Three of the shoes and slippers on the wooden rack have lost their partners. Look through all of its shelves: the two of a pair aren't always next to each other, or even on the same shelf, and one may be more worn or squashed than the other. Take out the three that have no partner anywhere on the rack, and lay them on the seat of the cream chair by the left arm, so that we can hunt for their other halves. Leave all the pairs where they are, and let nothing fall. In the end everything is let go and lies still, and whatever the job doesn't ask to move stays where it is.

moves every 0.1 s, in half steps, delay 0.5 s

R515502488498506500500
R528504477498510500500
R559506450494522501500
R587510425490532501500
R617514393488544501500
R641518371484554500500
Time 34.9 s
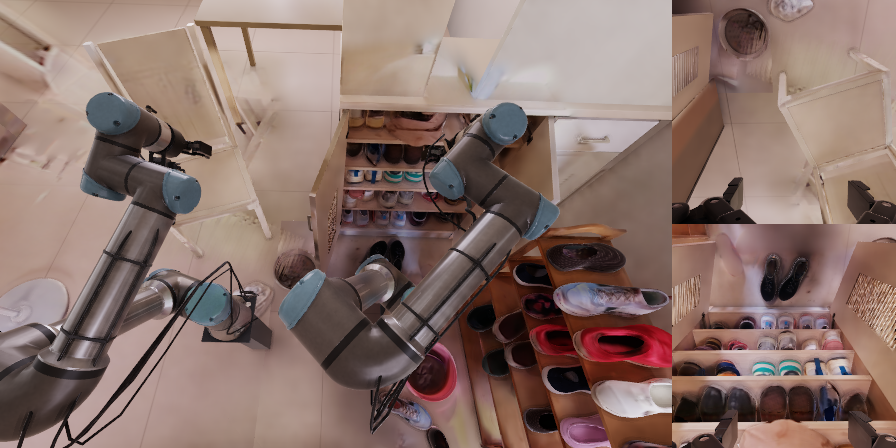C561 R582666390500588547400498502088 L402666394501588548400499504088

R655520351484560500500
R662520338484564502500
R661520328484566502500
R658520323484566502500
R654518315486566501500
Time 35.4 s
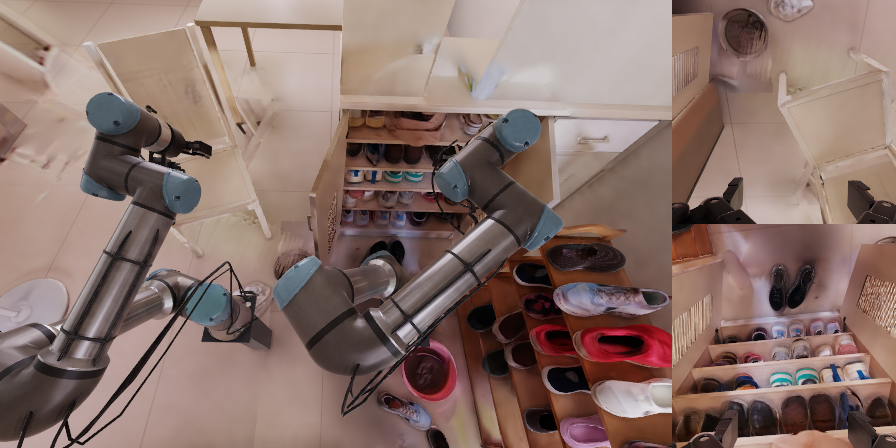C561 R594667380506590543402498518088 L402666394501588548400499504088

R649518309488564501500
R640516302492564501500
R634516297494564501500
R625518292496562498500
R618520286498562498500
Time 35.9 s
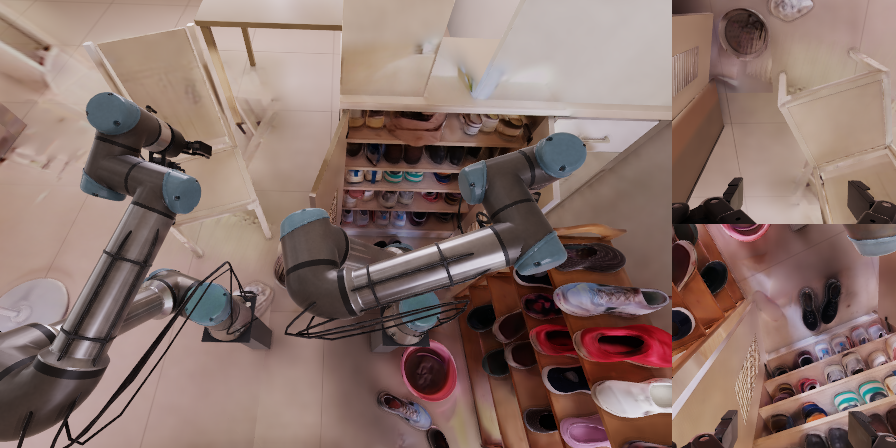C561 R619670356519593531413501550088 L402666394501588548400499504088

R610520283500560496500
R604520280501558494500
R595522277503558492500
R591522275503556490500
R585526272505554487500
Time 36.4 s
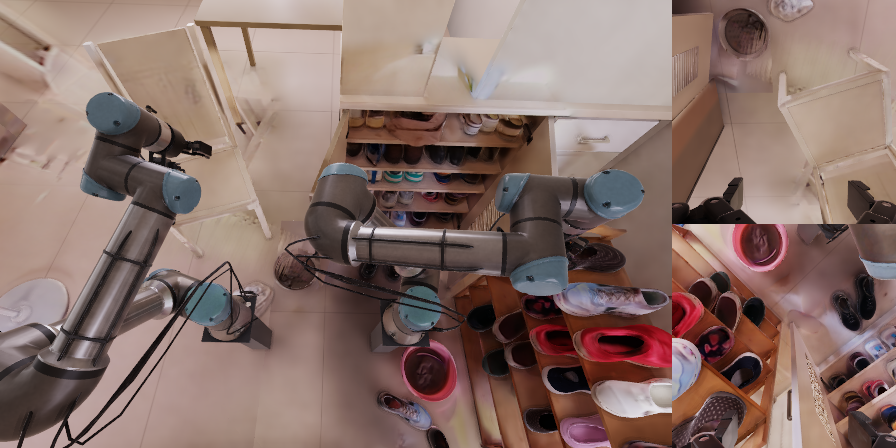C561 R638672329527594521432503573088 L402666394501588548400499504088

R580528270506552485500
R576534271508552483500
R574538271510550481500
R579552277512548477500
R582564282511546473500
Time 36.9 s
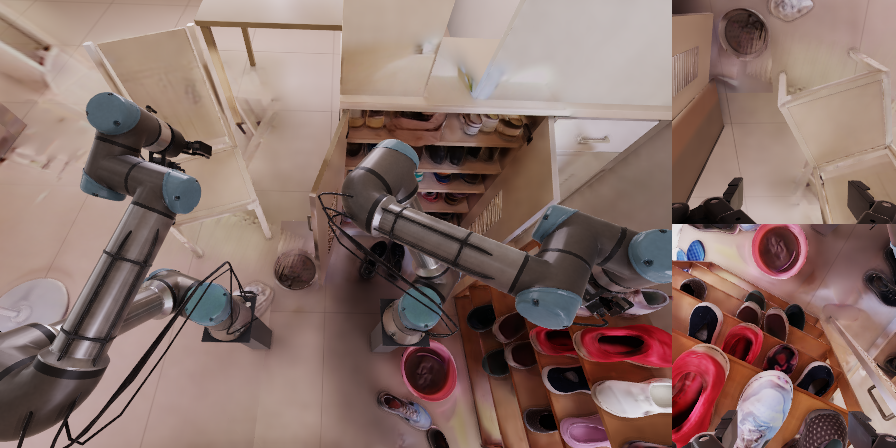C561 R655676293536593511460505592088 L402666394501588548400499504088

R585582318511538469500
R587596352508530465500
R576592404507520469500
R565584445503512474500
R545560473502506482500
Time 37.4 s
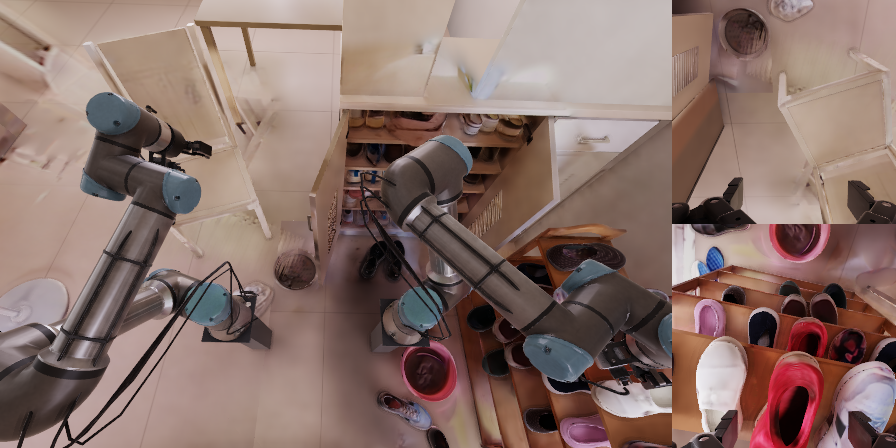C561 R668681259547588505486503599088 L402666394501588548400499504088

R527540489501502488500
R516522496501502494500
R508512499
R504506500
hold
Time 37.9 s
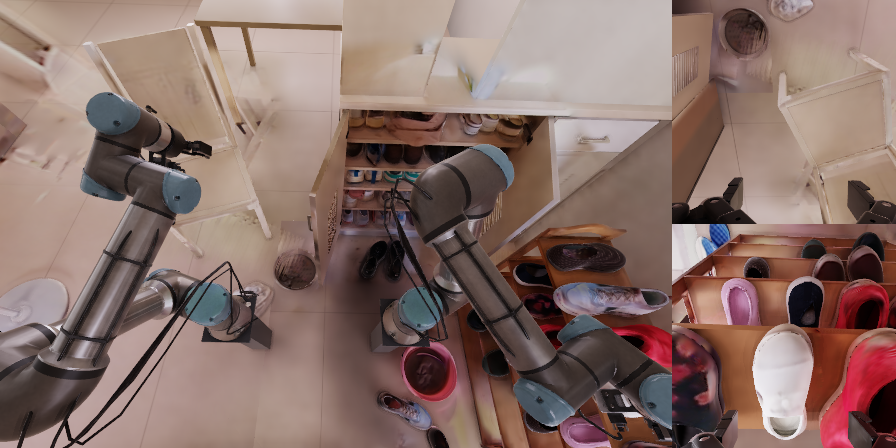C561 R679694242561580501498500600088 L402666394501588548400499504088

hold
hold
hold
hold
hold
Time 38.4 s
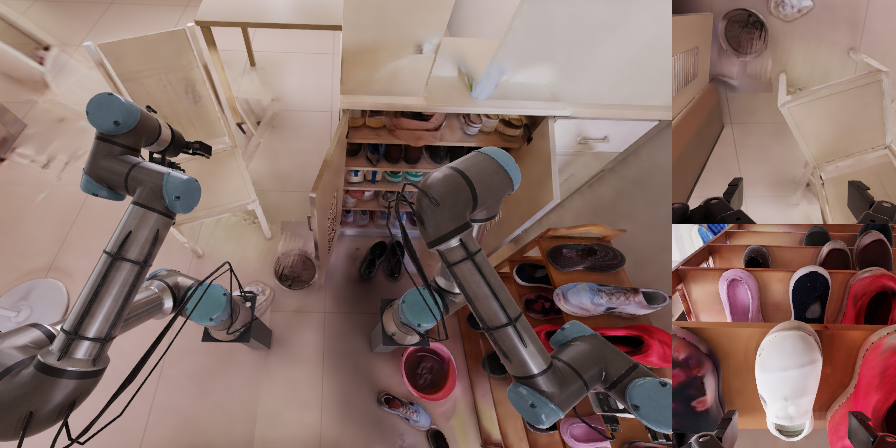C561 R681697241563578501499500600088 L402666394501588548400499504088

R510510499
R522520498500498504500
R542540498499498506500
R558556498499496510500
R570568499499496510500
R574576498499496510500
R568572499499498508500
R560566500
R550556501
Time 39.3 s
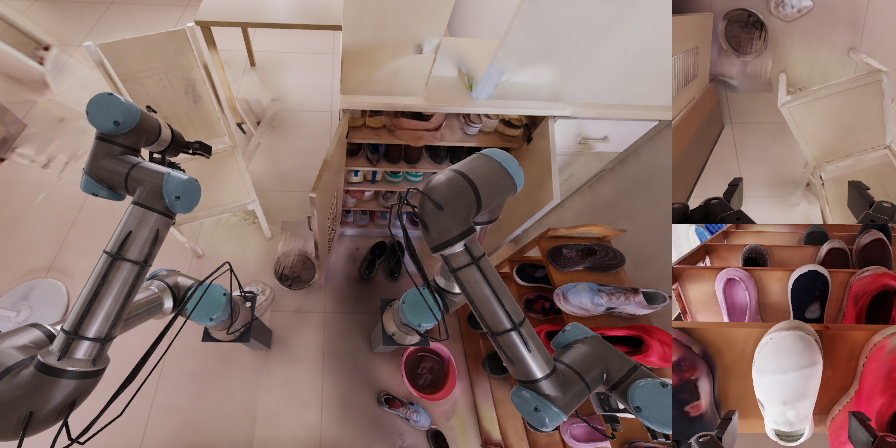C561 R684700241561579501498499600088 L402666394501588548400499504088

R542550500
R530534499
R518522498
R510512499
R504506500
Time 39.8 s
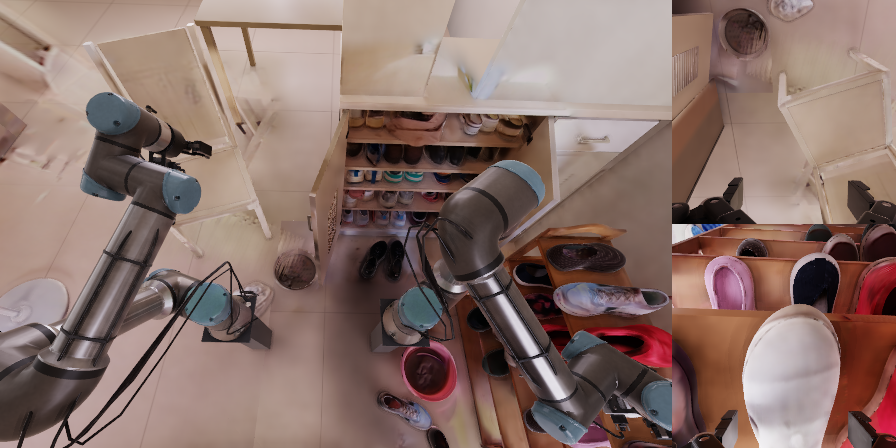C561 R694711241558582502497499600088 L402666394501588548400499504088

R502504500
hold
hold
hold
hold
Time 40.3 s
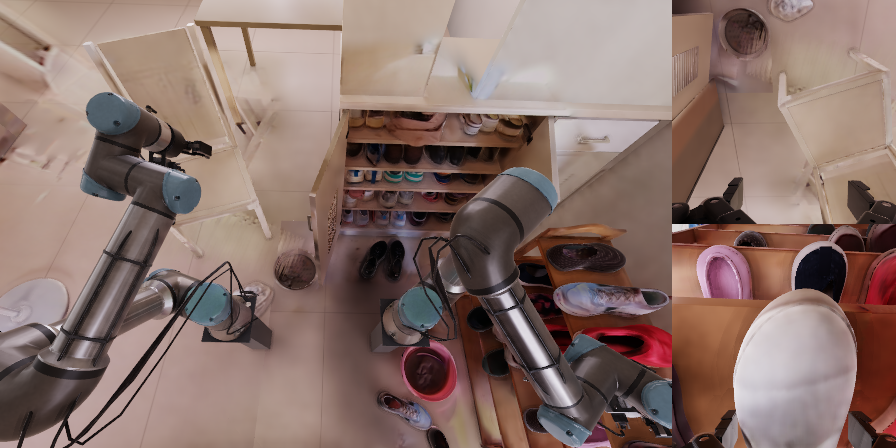C561 R698715241557582502497500600088 L402666394501588548400499504088

hold
R500500500500500500460
R500498500500500500460
R500500500500500500460
hold
R498480500500500500460
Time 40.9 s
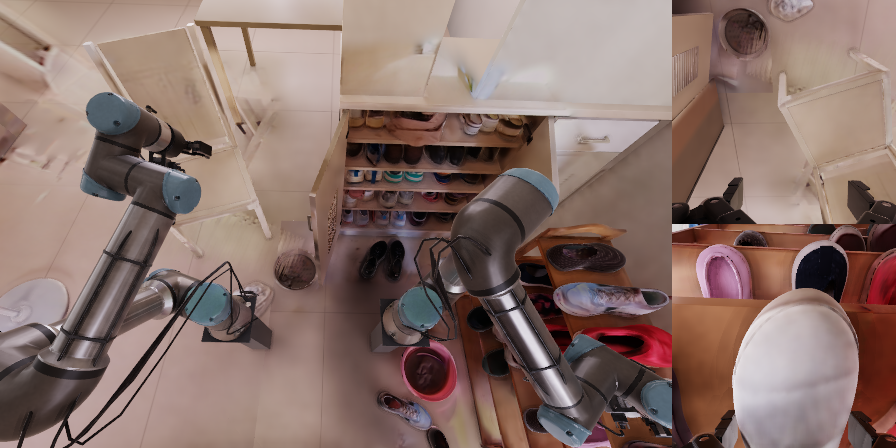C561 R698716241557582502497500600088 L402666394501588548400499504088

R496458498500500500460
R490440499500500500460
R486424497500500500460
R488438497
R490454497
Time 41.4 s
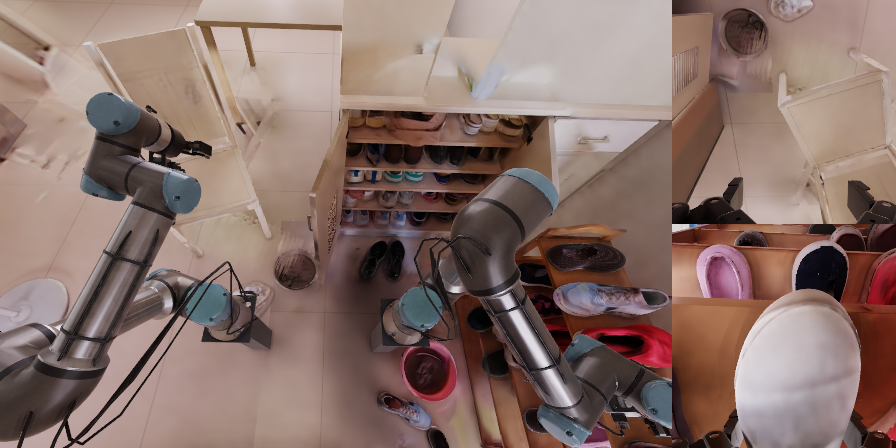C561 R698716241557582502497500600079 L402666394501588548400499504088

R494472499
R498484498
R500490498
R500492498
R502494498
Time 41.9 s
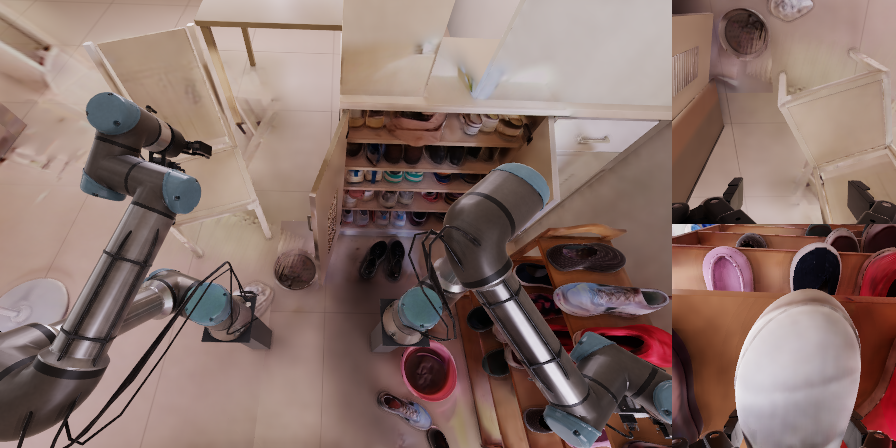C561 R696708241557582502497499600079 L402666394501588548400499504088

R500496498
hold
hold
hold
hold
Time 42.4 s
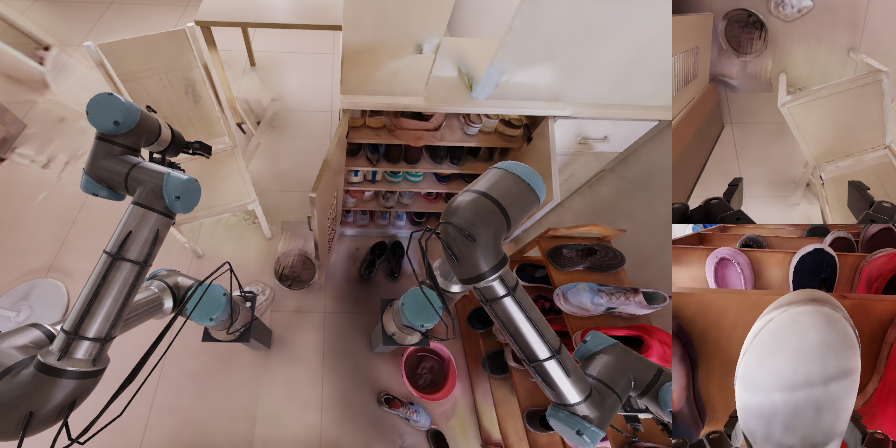C561 R696706241557582502497499600079 L402666394501588548400499504088

R494486501 L504496500500504500500
R490470501 L510494501500506500500
R476438501498498500490 L520488502498512502500
R466410500 L528480503498518502500
R448378518494490503490 L540474502496524502500
R431356535490484505490 L549468503496530504500
R413358575487472509490 L561460502494538505500
R399366611485462512490 L571454503494544505500
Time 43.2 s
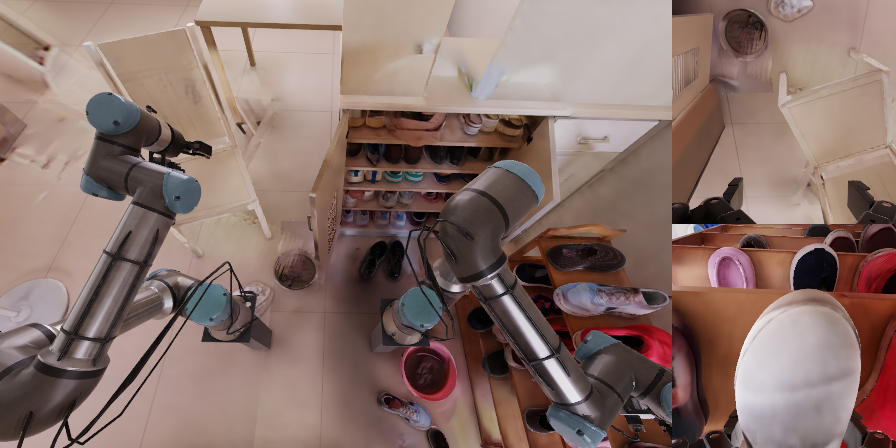C561 R695703241557582502497500600079 L402666394502588548400499506088

R391388646486454516490 L581448504495550507500
R385408669484450520490 L587444503495556507500
R383428685486446520490 L593442502495558507500
R382442693486444522490 L595440502495560507500
R378454696486442522490 L597438502495560507500
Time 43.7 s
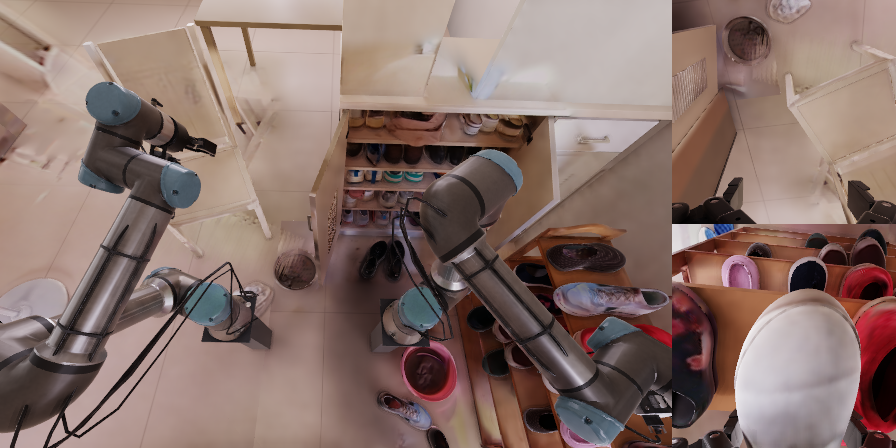C561 R686684246555584503489504599079 L409662395507589546402497520088

R376462698486440522490 L597438502495562507500
R372468696488438519490 L599440502495562507500
R368470695488438519490 L599440500495562507500
R363474691490436519490 L599442500495562507500
R359476688492436517490 L599442500495560507500
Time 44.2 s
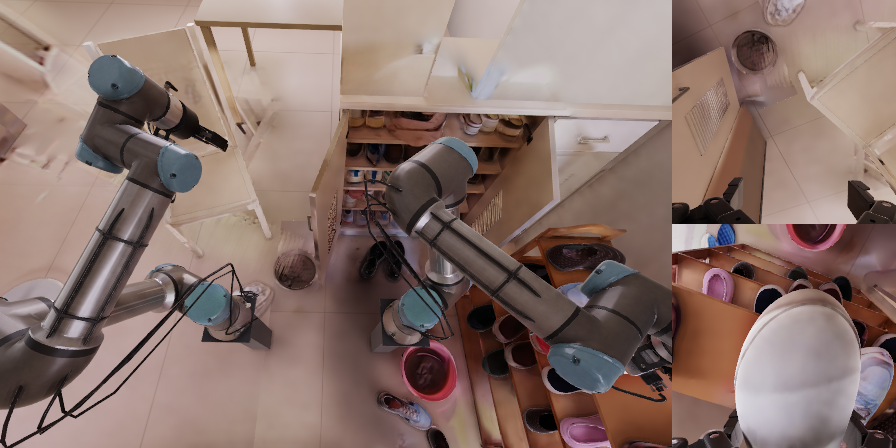C561 R669672273545589510462509592079 L422653395516590540412495548088

R352478684492434517490 L598442498495560507500
R348480681494434515490 L600442498495560507500
R341480676495432515490 L600444498496562504500
R337480670497430512490 L600446498496562504500
R330480665499428512490 L600448498496562504500
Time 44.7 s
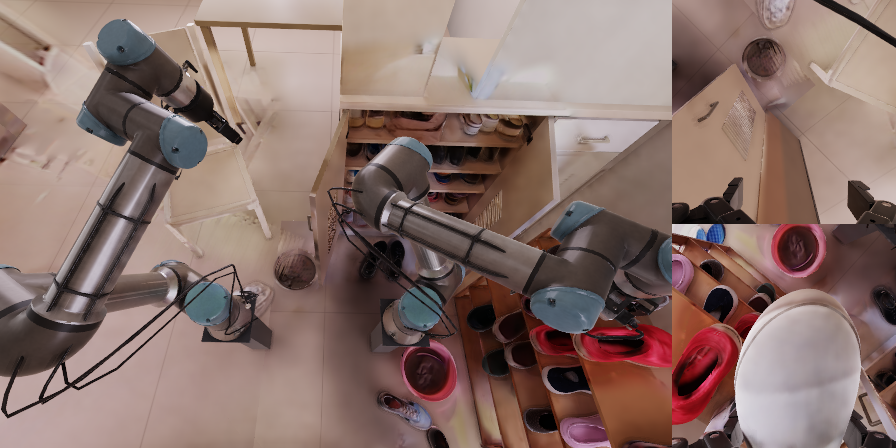C561 R650667302531594517434509574079 L437644395525592530433494574088

R326482659501428512490 L600448498496562504500
R319482652505426510490 L600452496496562504500
R314482644507426509490 L600454496496562504500
R307480635509424509490 L600458496496562504500
R302480629511422509490 L600462496496562504500
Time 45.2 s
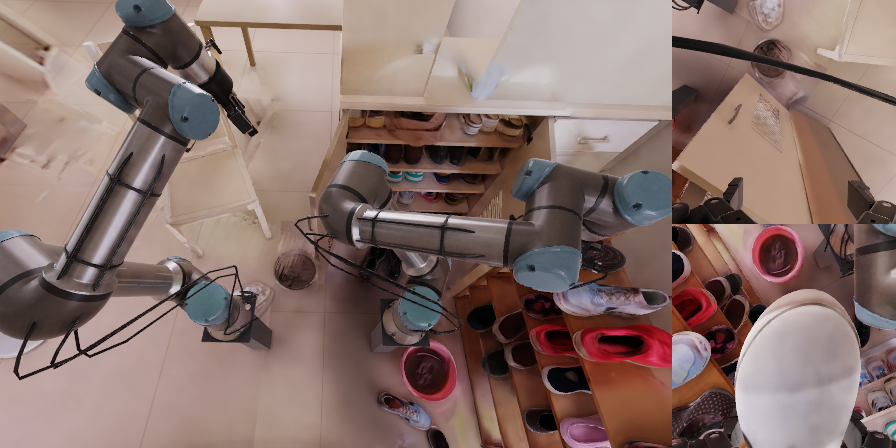C561 R627664330517596523412504546079 L452636395530593520459494591088

R297478620513420509490 L602468495496562504500
R293478612515420508490 L602474495496562504500
R288478603517418510490 L600482498496560504500
R285476597519418510490 L596490498496558504500
R282474589519418512490 L588498499496552504500
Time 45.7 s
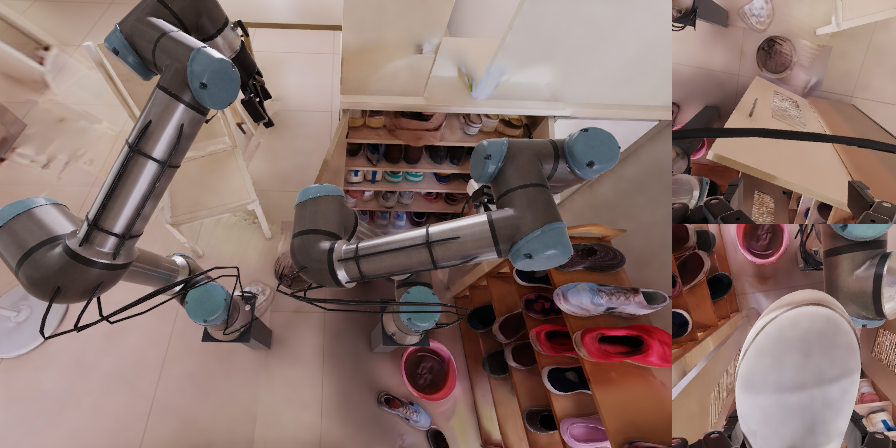C561 R600661352502595530400499509079 L467629395532594508491495599088

R280472583519418512490 L580504500496548504500
R277472578520418514490 L570508499496540504500
R274472572520418514490 L560510500496536502500
R272472568520418514490 L548510499496528502500
R271474564519418512490 L538510500496522502500
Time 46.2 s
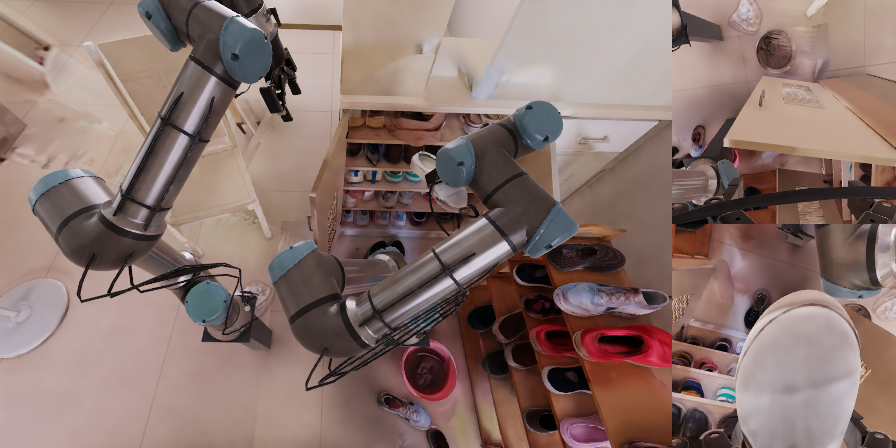C561 R569657369483592535406496467079 L482626394530595496522497598088

R285476557519426512490 L526508499498516502500
R300480549517432510490 L516504500498510500500
R337484537513446509490 L510502501
R368488530511458507490 L504500500
R412492519506472503490 L502500500
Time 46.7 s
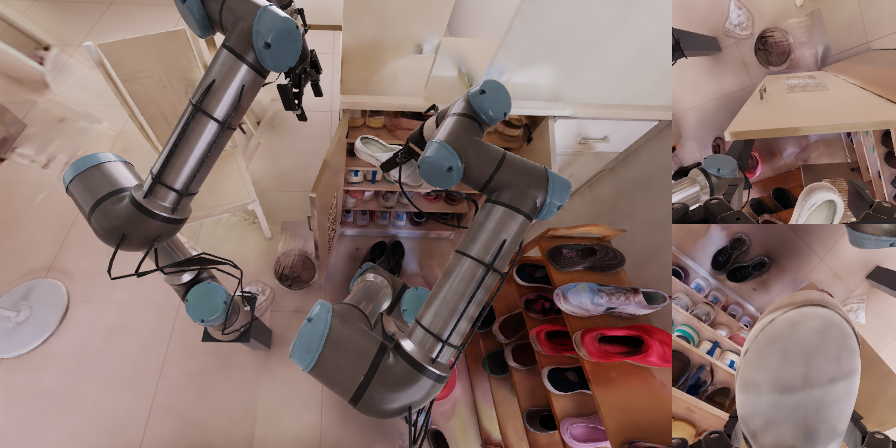C561 R539654380465587533426495433079 L491627394527596489539499592088

R445496512504484502490
R470498505502492502490
R486500503
R492500501
hold
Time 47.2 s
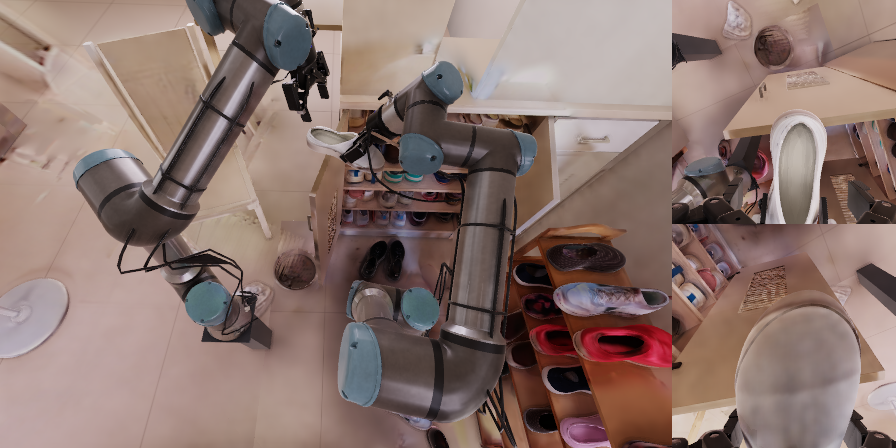C561 R512651387450583527451499413079 L493628394526596487544500590088

hold
hold
hold
hold
hold
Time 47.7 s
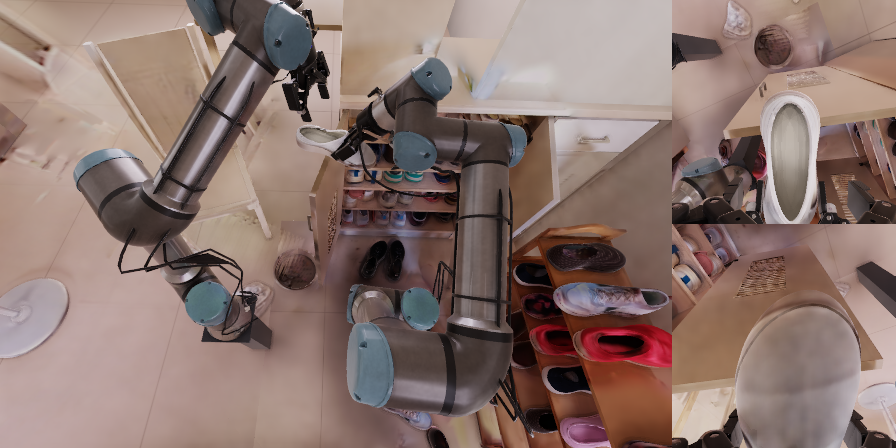C561 R506650388448582525456500410079 L493628394526596487544500590088

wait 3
L506518499
L512536497
L521570492
L529598487
L531608487
L531610485
L527598487
L523586488
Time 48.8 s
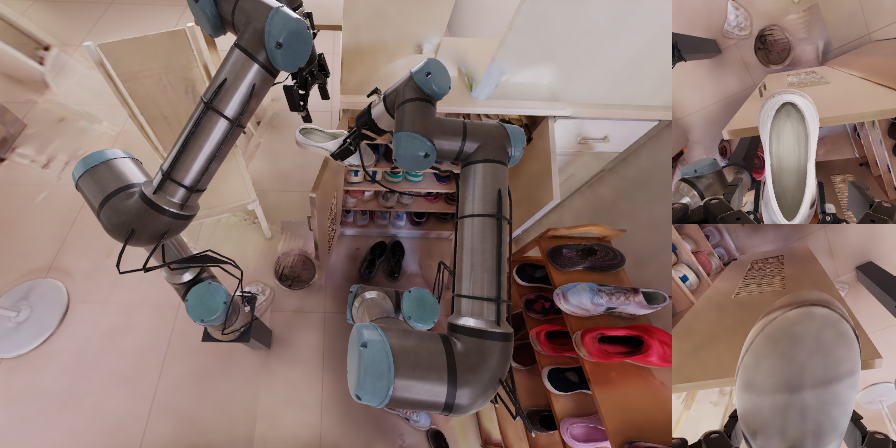C561 R506650388448582525456500410079 L494630394526596487544500590088

L515560490
L509540493
L506522495
L504512498
L502506498
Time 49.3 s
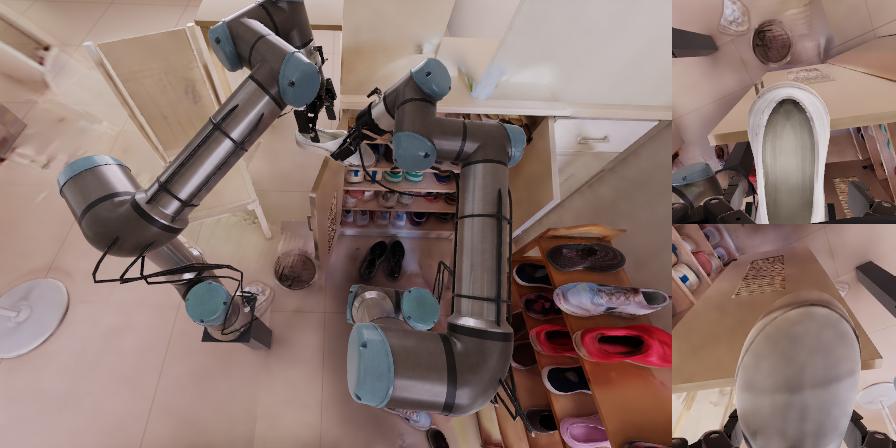C561 R506650388448582525456500410079 L498645392526596487544500590088

hold
hold
hold
hold
L500498500502500500460
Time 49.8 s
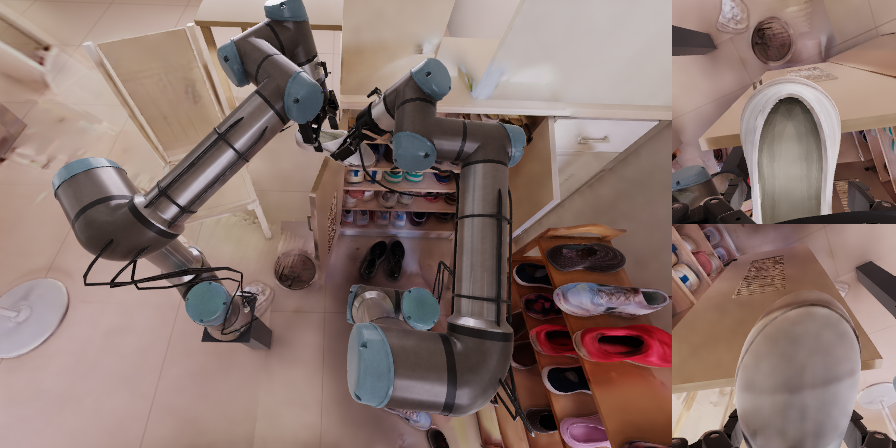C561 R506650388448582525456500410079 L500650392526596487544500590088

L500498500502500500460
L500498500500498500460
hold
L500500502500500500460
L500500502500500500460
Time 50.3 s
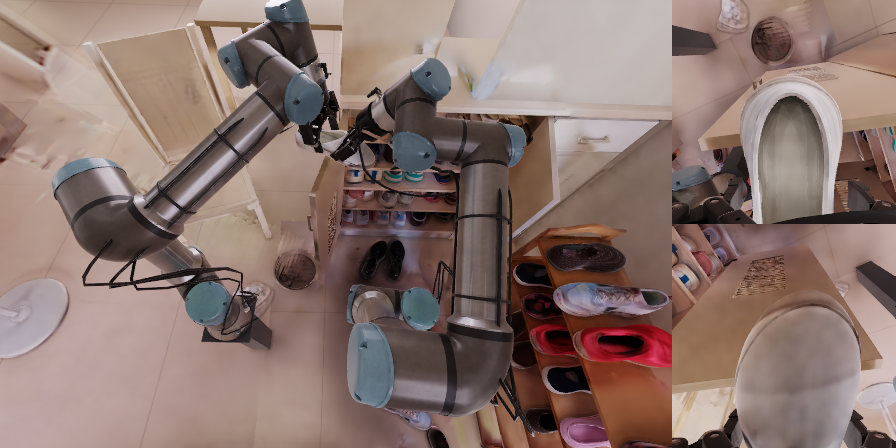C561 R506650388448582525456500410079 L500651392526596487544500590088

L500500502500500500460
L500500502500500500460
R498498498500498500514
R498498498500498500508
R498498498500498500508
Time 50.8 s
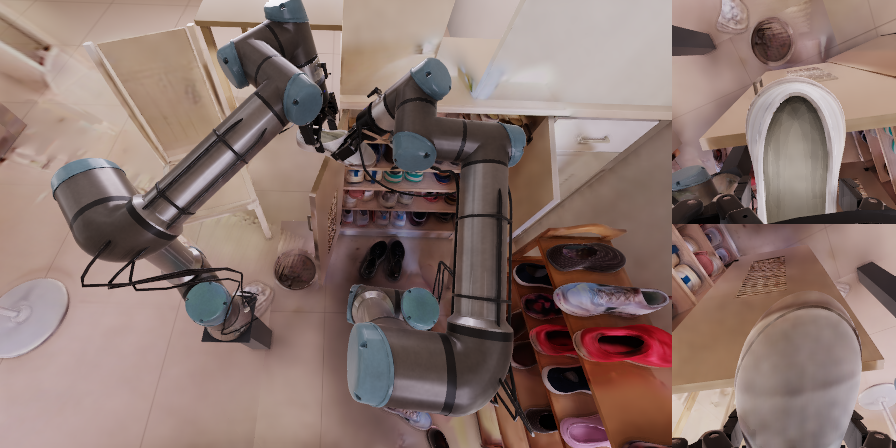C561 R507650388449582525456500410080 L499650391526596487544500590076

R498500498500500500508
R511488493500500500508 L485500512
R525478487 L470500517
R556454474 L431502535
R580432461 L401506551
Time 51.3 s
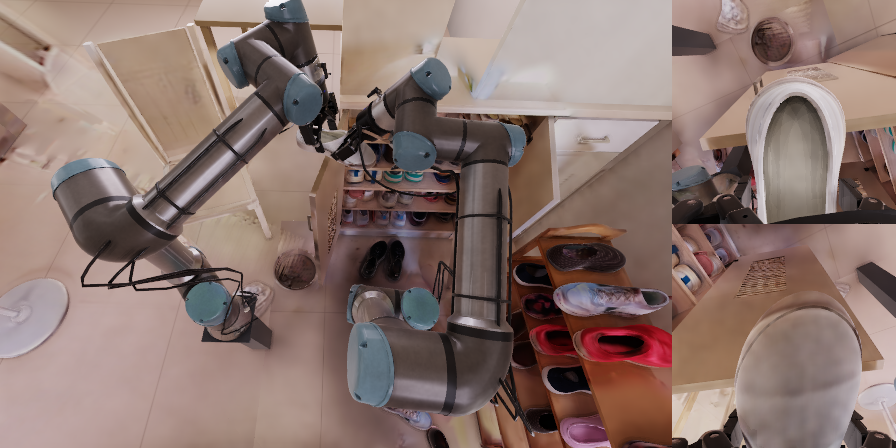C561 R507650388449582525456500410079 L499650391526596487544500590076

R621430443496506500500 L360514569500506500490
R651432428494512503500 L332524582500508500490
R676462415488524503500 L313538592498512500490
R691492408486534503500 L301550597498514500490
R695526403483544506500 L297562600498516500490
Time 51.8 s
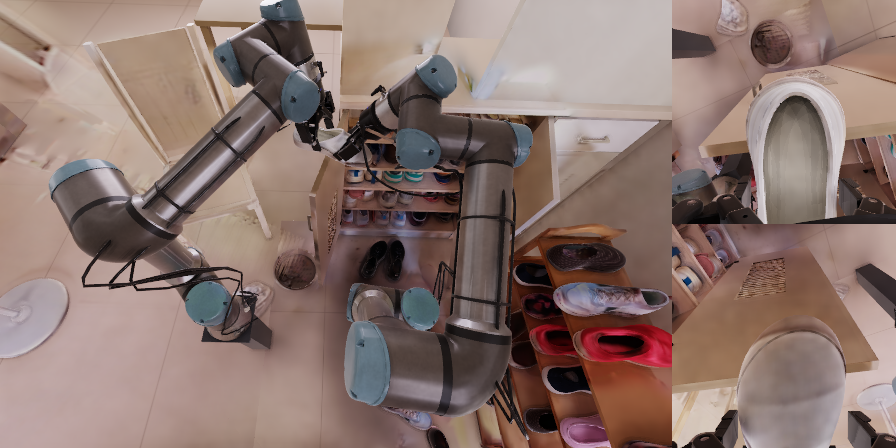C561 R511647386449582525456500410087 L495651394526596488544500590076

R695552399481550506500 L297572600498518500490
R688572396479554508500 L297580598498520500490
R684586392479556510500 L299588598498522500490
R679594387479558512500 L299594596498522500490
R675598381481558514500 L301600595498524500490
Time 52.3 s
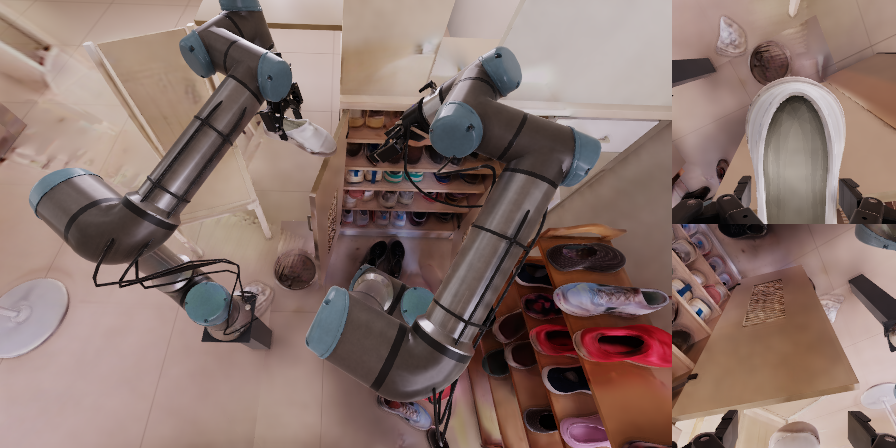C561 R536640375451583526447495415087 L468655408525596486548500588076

R668600374486558516500 L303602593498524500490
R663600366488560515500 L302604591498524500490
R654600355492560515500 L304608591498524500490
R647600348495560515500 L304612589498524500490
R638600339499562512500 L306614587498526498490
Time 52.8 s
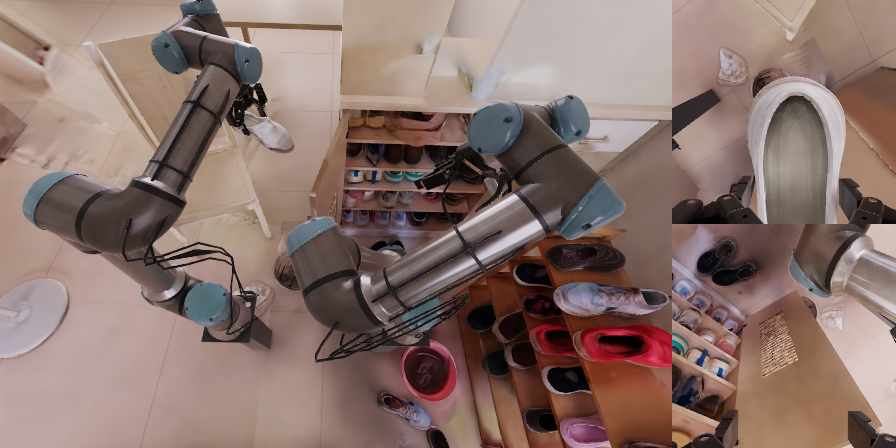C561 R563651361456584530427486433087 L441667422524596483556500583076

R631600331501562510500 L306618585498526498490
R620600322505562510500 L308620583498526498490
R611600315507564507500 L307622581500526498490
R601602308509564505500 L307624579500526498490
R594602305510564503500 L307626577500526498490
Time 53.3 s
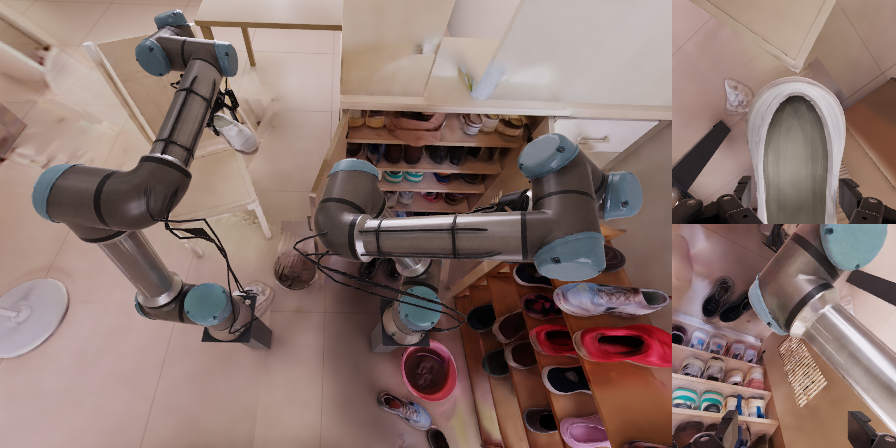C561 R591667339461583539411476462087 L409684437521596479567502574076

R584604302512564501500 L309630574500526498490
R577604299514564499500 L310634572500526500490
R571606297514566497500 L312638568500526500490
R567608298514566495500 L314642566500526500490
R561610297513568493500 L317646561500526500490
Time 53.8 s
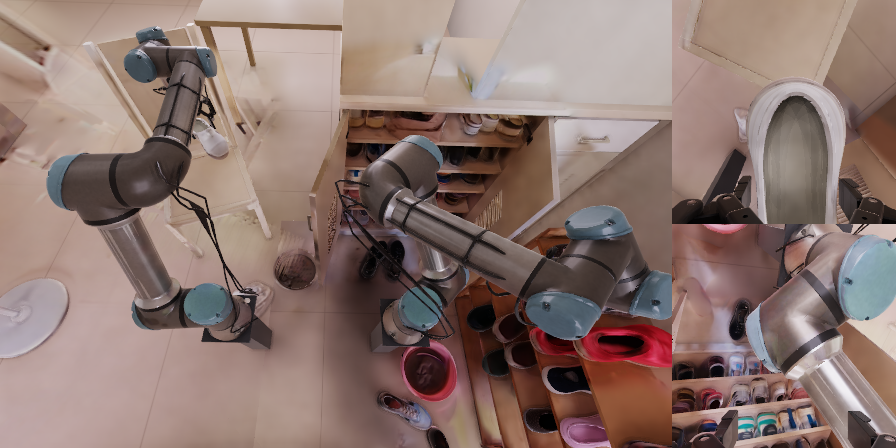C561 R607680315472581551404473490087 L383700448519595476576501565076

R557612297513568491500 L321652559500526498490
R553618297513570489500 L327660556502524498490
R551622300513570489500 L331666552502524500490
R552630304511574487500 L340676547502522500490
R550634308508576485500 L350684542502522500490
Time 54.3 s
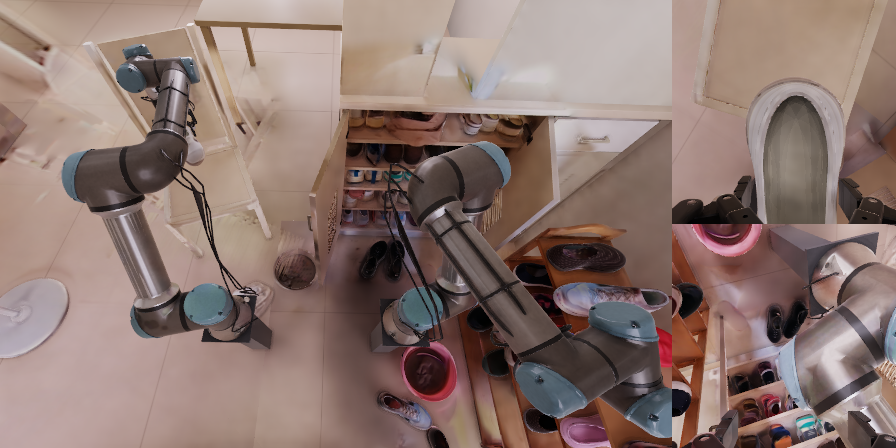C561 R621697282494577563406474524087 L352723460515595473585501553076

R555644317505580485500 L365696536502520500490
R558652323502582484500 L381706533502518500490
R570656340496588484500 L406716524502514500490
R579658353492592483500 L426724520502510500490
R588638382486590485500 L451714511502506500490
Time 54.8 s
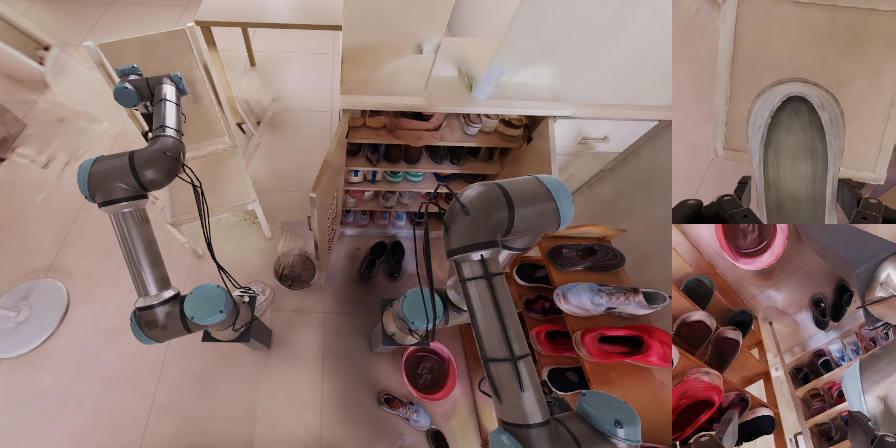C561 R630715251523573565420477555087 L327747469512595472591501542076

R595616408483586490500 L470702505
R604580437479578494500 L484666502
R614550458478570498500 L492636499
R638512477478558504500 L498608496
R660484487479550508500 L500586496
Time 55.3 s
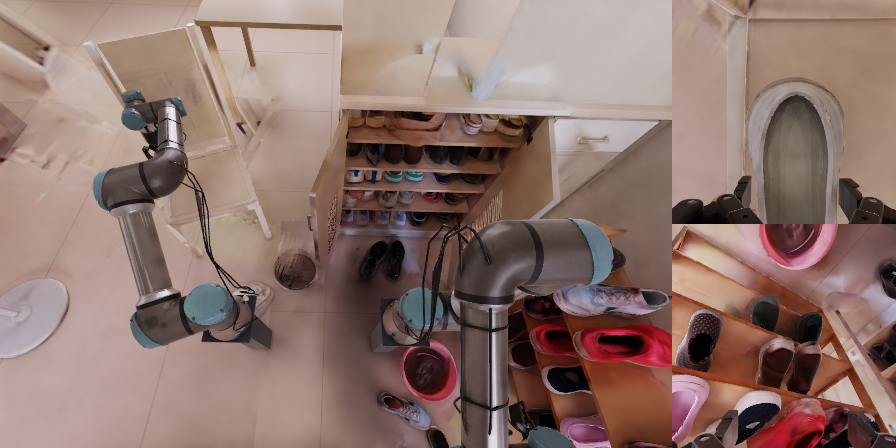C561 R640738226554571545450484585087 L312779473510596472594500535076

R669482498485538508500 L500560496
R672488506488528503500 L500538498
R636510508494518497500 L500522498
R601528505497510490500 L500512498
R561528504499504490500 L500506498
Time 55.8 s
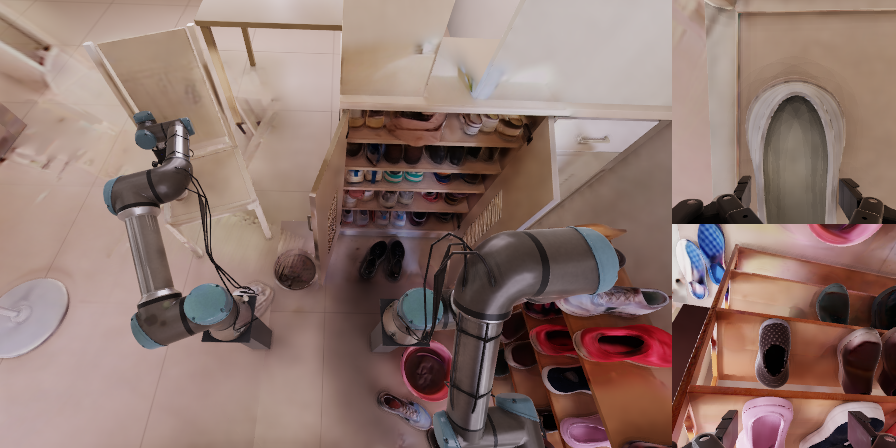C561 R658748217566574513485495599087 L310800474510596473594500534076

R534524502499502492500
R516514502
R508510503
R502506504
R500504504
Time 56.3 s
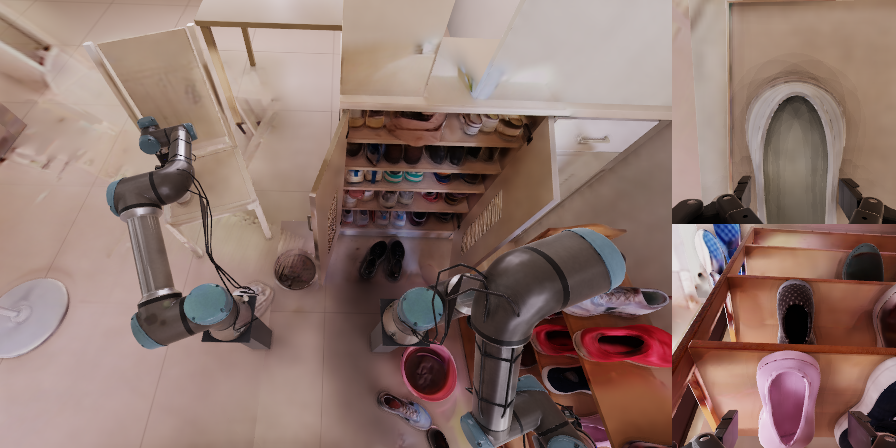C561 R677748217566575503496500600087 L310805473510596473594500534076

R500504504
hold
hold
hold
hold
